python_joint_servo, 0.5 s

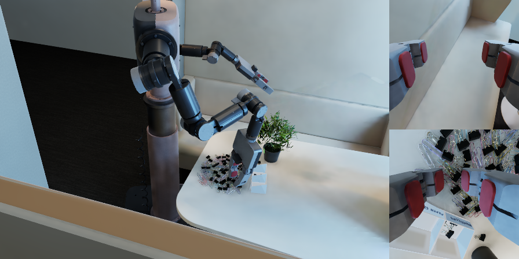R joints -70 90 -120 85 22 -106 13, 328 -313 22, -17 14 -98, -31 93 19, 37. L joints -89 -91 110 -93 23 46 -29, 626 415 101, 76 1 -65, 0 -100 -2, 105. Torso joints 154. Base. Camera 59 -1722 1276, 5 82 -56, 100 -6 0
right.servo_j([-1.226, 1.574, -2.095, 1.483, 0.386, -1.848, 0.229])
right.gripper.move(0.037)
left.servo_j([-1.552, -1.596, 1.913, -1.616, 0.403, 0.804, -0.507])
left.gripper.move(0.105)
torso.move(0.154)
base.move(0.000, 0.000, 0.000)

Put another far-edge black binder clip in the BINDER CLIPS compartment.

right.servo_j([-1.264, 1.543, -2.076, 1.548, 0.388, -1.875, 0.217])
right.gripper.move(0.036)
base.move(0.000, 0.000, -0.001)
